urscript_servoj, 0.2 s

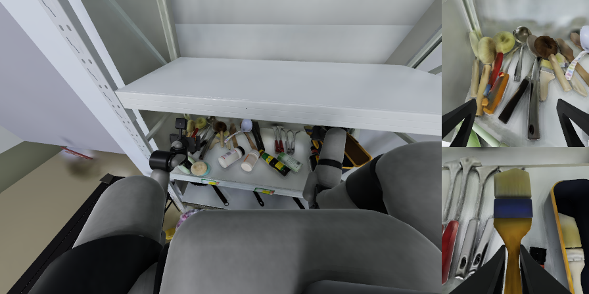R joints -11 9 29 -108 -34 74 -50, 578 -454 120, 64 -14 -76, -20 -98 0, 16. L joints 21 23 9 -150 23 56 1, 523 205 158, 90 -14 -41, -14 -99 1, 89. Torso joints 600. Base. Camera 65 59 563, 70 -1 -72, -1 -100 0
servoj([-0.1861, 0.1624, 0.5124, -1.8765, -0.5997, 1.2950, -0.8733]) # right
rq_move(211) # right
servoj([0.3738, 0.3986, 0.1571, -2.6115, 0.4008, 0.9787, 0.0159]) # left
rq_move(2) # left
set_torso([0.600])
set_base([0.000, 0.000, 0.0000])

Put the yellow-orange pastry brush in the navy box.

servoj([-0.1823, 0.1799, 0.5383, -1.8765, -0.6199, 1.2758, -0.9169]) # right
rq_move(255) # right
set_base([0.000, 0.000, -0.0020])
